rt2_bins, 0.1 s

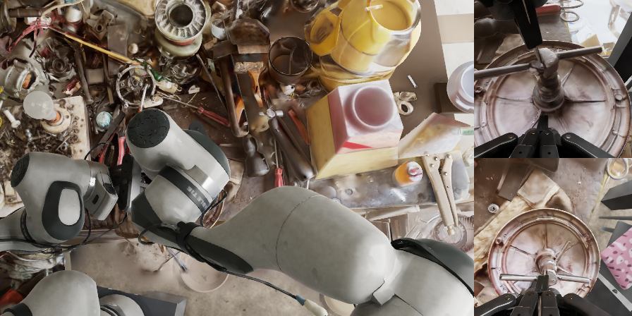R 332 220 126, -9 -5 -99, -81 -57 10, 3. L 318 268 29, 11 -66 -74, -99 -15 -1, 0. Camera 187 60 1212, 21 4 -98, 20 -98 0

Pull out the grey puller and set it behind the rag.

0 128 128 128 128 128 128 255 128 128 128 128 128 128 255
